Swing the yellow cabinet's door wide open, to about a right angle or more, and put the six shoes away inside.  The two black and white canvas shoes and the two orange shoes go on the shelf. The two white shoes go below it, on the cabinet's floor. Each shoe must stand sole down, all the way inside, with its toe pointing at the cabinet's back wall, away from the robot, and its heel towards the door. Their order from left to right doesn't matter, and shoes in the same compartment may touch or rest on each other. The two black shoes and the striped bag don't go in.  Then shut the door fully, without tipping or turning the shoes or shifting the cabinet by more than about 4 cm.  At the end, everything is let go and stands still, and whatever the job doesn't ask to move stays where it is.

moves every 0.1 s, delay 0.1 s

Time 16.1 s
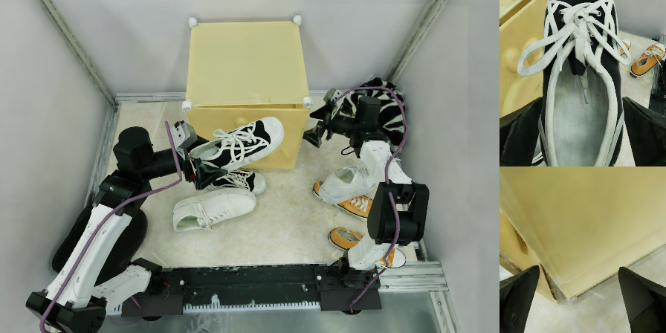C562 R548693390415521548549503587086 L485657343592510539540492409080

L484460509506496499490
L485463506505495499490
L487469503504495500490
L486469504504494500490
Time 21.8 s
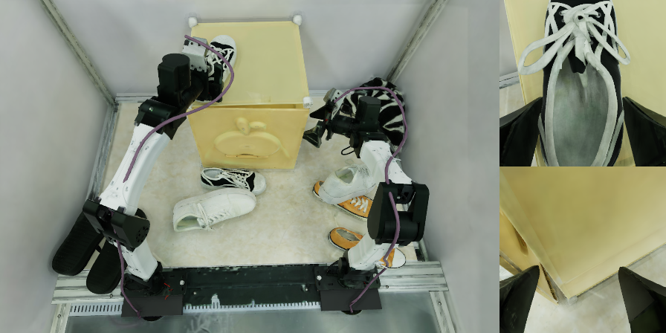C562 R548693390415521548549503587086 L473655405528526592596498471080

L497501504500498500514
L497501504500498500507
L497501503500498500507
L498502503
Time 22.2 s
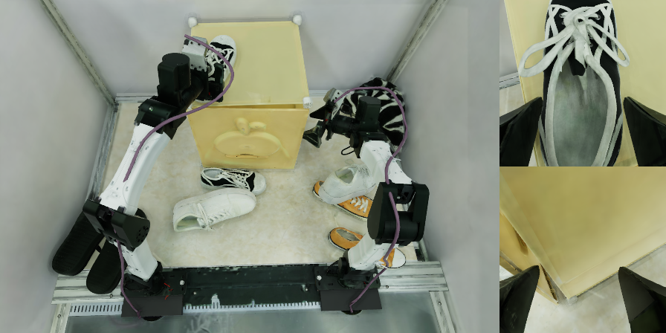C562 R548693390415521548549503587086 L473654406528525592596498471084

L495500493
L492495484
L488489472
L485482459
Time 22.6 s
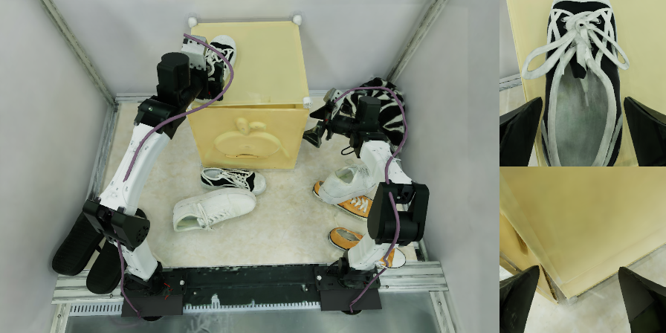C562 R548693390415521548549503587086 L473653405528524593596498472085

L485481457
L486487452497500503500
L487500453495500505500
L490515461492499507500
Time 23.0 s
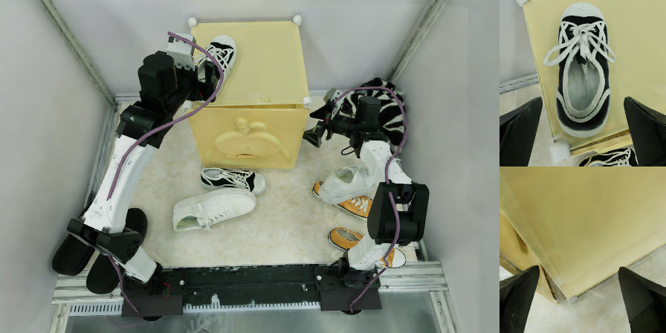C562 R548693390415521548549503587086 L469640394528518594596497472085

L494529461490500512500
L496538460490500516500
L496546456490501521500
L494539466492500518500
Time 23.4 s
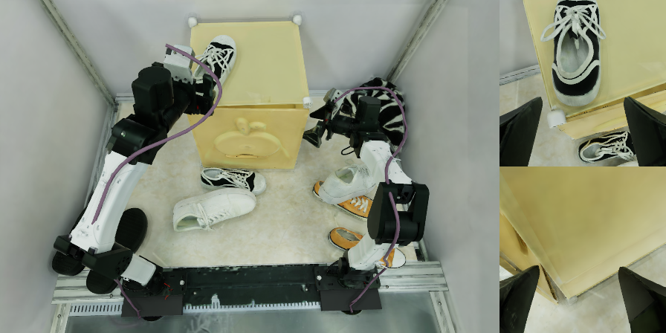C562 R548693390415521548549503587086 L470642383528522593596501471085

L491536466494500519500
L489536466495500520500
L491545460494502523500
L492537469495502520500
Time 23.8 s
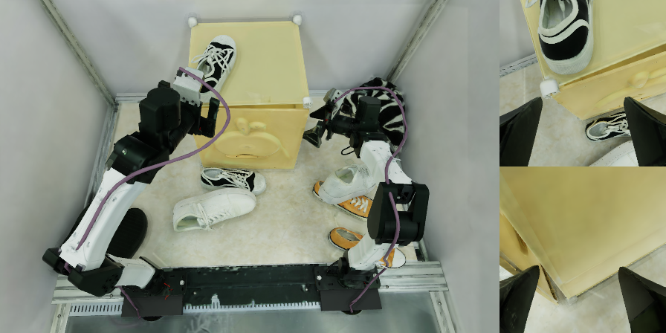C562 R548693390415521548549503587086 L470648372527528592594512468085

L490536469496502520500
L489539469497502521500
L491547463496504524500
L491548461497505524500
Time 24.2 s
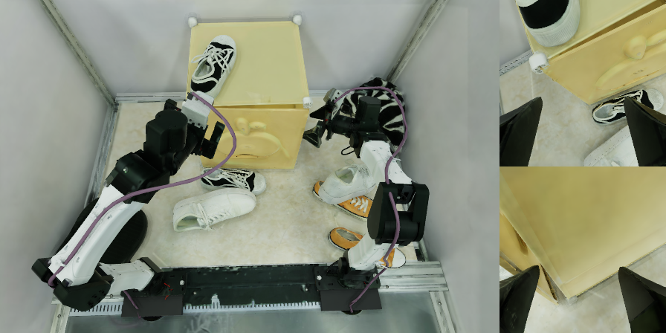C562 R548693390415521548549503587086 L470654362528532591590524464085

L489546462498505524500
L488547464498505525500
L489549466499506525500
L489551467499507525500
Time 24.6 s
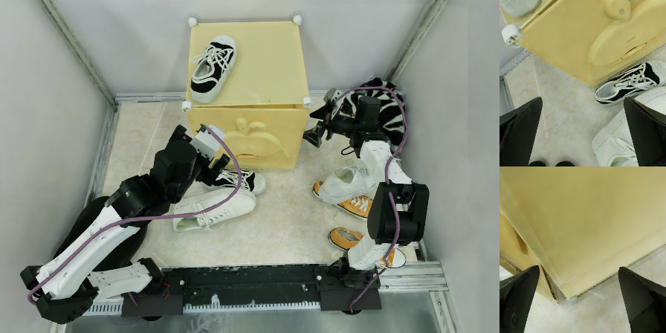C562 R548693390415521548549503587086 L471663350530535588582538457085

L488553468499507525500
L489551470500507524500
L489551471500508524500
L488553471501508524500
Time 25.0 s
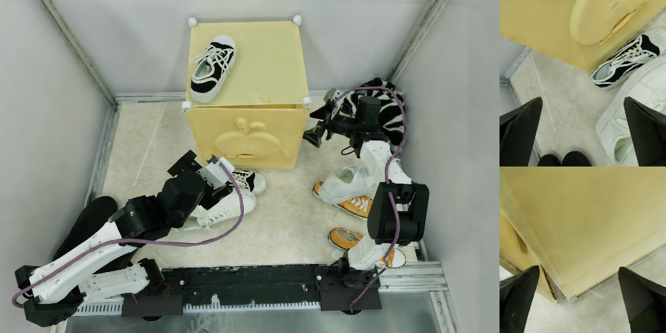C562 R548693390415521548549503587086 L472674340534540585570550449085

L488554472501508524500
L487555473502508524500
L486554475502508523500
L485542484502505520500
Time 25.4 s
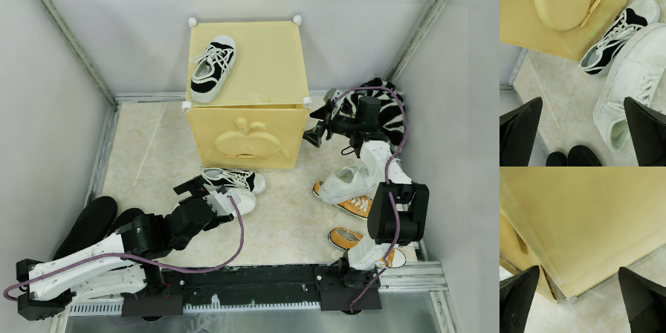C562 R548693390415521548549503587086 L472687330538544582556560442085

L484541485502505519500
L483543484503505520500
L482553479503508523500
L480556478504509524500
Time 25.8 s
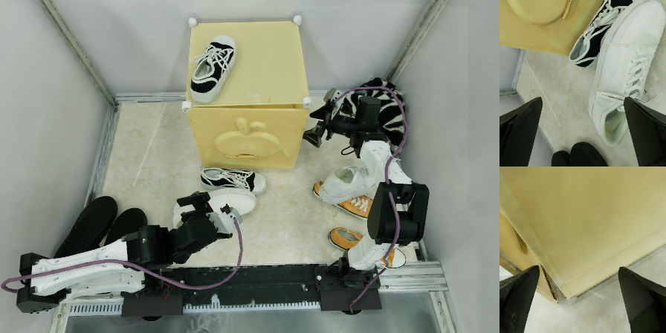C562 R548693390415521548549503587086 L472696324540547579544566439085

L477555480505509524500
L475552483506508523500
L477539490505504519500
L476535495505502517500
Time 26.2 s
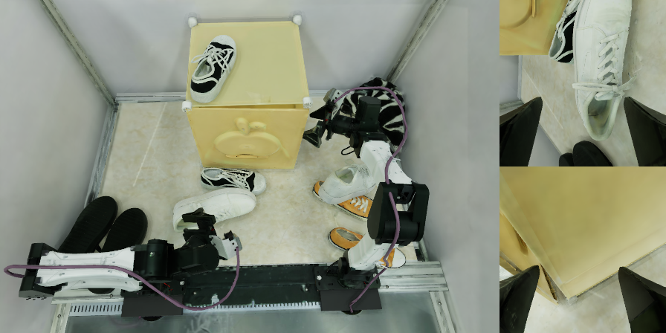C562 R548693390415521548549503587086 L471708317543550575527572436085

L476532499506501515500
L475534499506502516500
L477532499505503515500
L480525500505502513500
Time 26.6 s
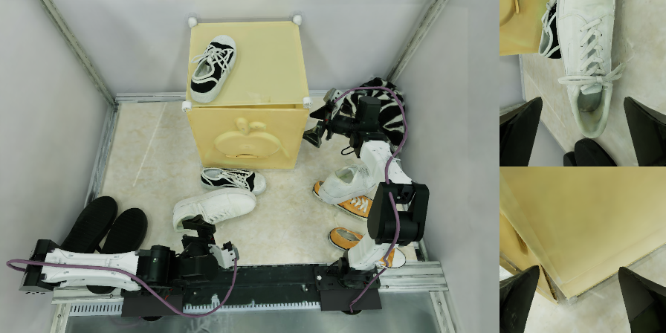C562 R548693390415521548549503587086 L468716314542553574517575436085

L482521504505501511500
L484520507505500511500
L484518511505499510500
L484518512504499510500
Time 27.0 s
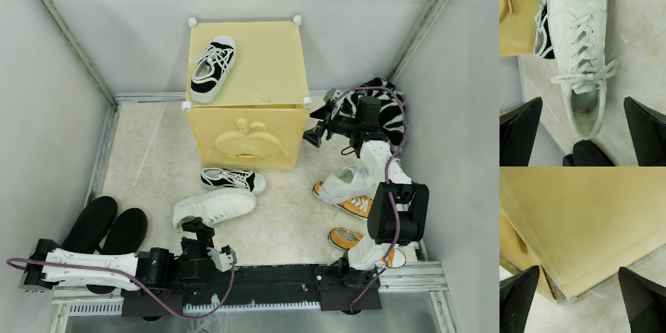C562 R548693390415521548549503587086 L467719314544553573515576436085

L484518512504499510500
L486518509503501510500
L488518505502502510500
L488517503501502510500
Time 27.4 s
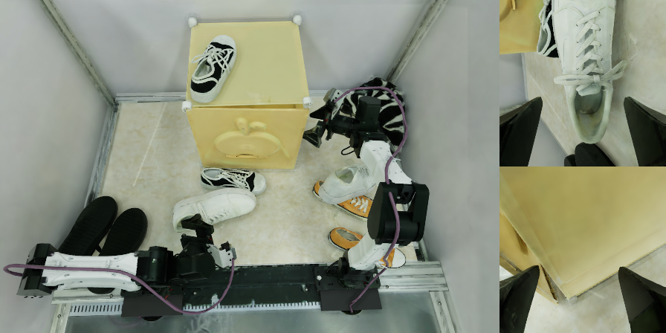C562 R548693390415521548549503587086 L466720317542551575516577439085

L488516501501501510500
L487517501501501511500
L486517501501500511500
L486517501501500511500
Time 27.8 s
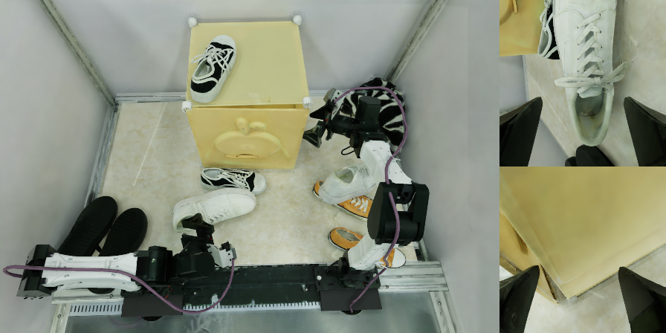C562 R548693390415521548549503587086 L467720317543550575515578439085

L486517501500500511500
L486517501500500511500
L486517501500500511500
L486517501501500511500
L486517501501500511500
L486516501501500510500
L487514501501500509500
L487513501501500509500
L488512501501500509500
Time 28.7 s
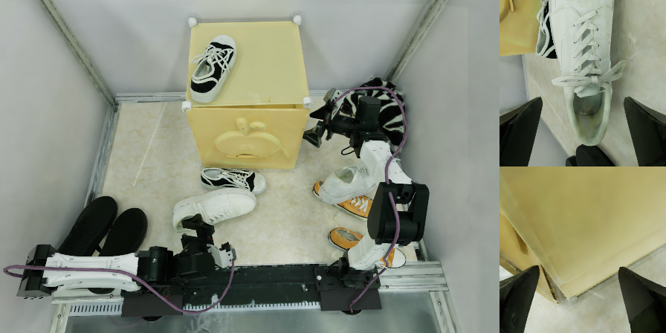C562 R548693390415521548549503587086 L466721317542551575514578439085

L488512501501500509500
L488512501501500509500
L488512501501500509500
L488512501501500509500
L489511501501500508500
L491507501501500506500
L495503501500500503500
L497501501
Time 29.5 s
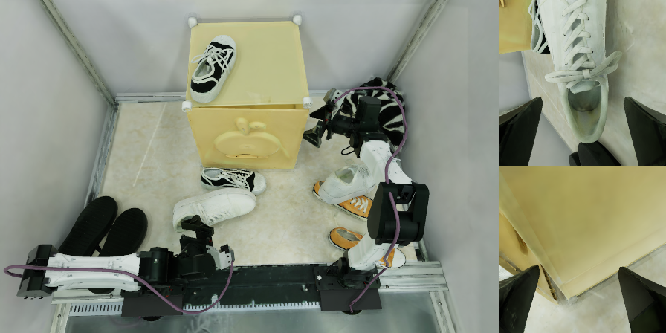C562 R548693390415521548549503587086 L464724317539554575508579439085

L498500501
hold
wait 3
L497506508500497499500
L496511515500495498500
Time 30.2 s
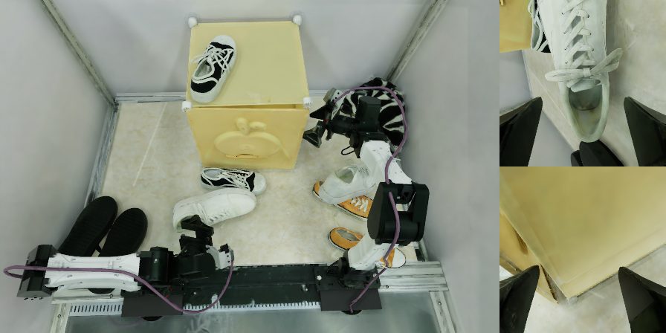C562 R548693390415521548549503587086 L463724317538554575508579439085

L496518523500493497500
L500518526500494494500
L506518527501495492500
L509517529501496491500
